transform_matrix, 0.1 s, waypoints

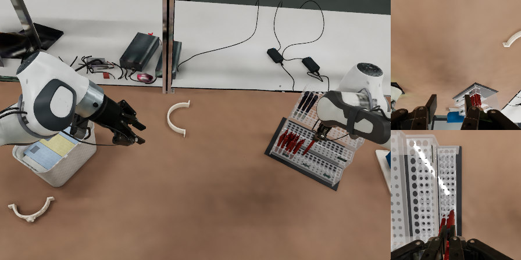R 583 -556 212, 0 -1 -100, -86 52 0, 8. L 487 73 350, 2 -64 -77, 100 3 0, 44. Camera -10 -6 1097, 57 -9 -82, -3 -100 9
right matrix: -0.518 -0.855 -0.003 0.583 -0.855 0.518 -0.007 -0.556 0.007 -0.001 -1.000 0.212; gripper: 0.008
left matrix: -0.023 1.000 0.018 0.487 0.770 0.029 -0.637 0.073 -0.638 -0.001 -0.770 0.350; gripper: 0.044

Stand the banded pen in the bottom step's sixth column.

right matrix: -0.519 -0.855 0.004 0.589 -0.855 0.519 -0.009 -0.546 0.005 -0.008 -1.000 0.204; gripper: 0.000
left matrix: -0.018 1.000 0.015 0.487 0.770 0.023 -0.638 0.073 -0.638 0.000 -0.770 0.350
